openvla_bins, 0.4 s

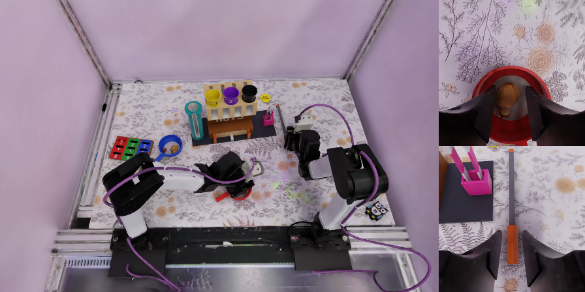R 285 -44 1069, -9 -63 77, 100 -8 6, 29. L 88 147 990, 69 17 70, 31 81 -49, 40. Camera 967, -2 -50 -86

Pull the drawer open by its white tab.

128 128 128 128 128 128 87 127 106 121 136 115 87 115
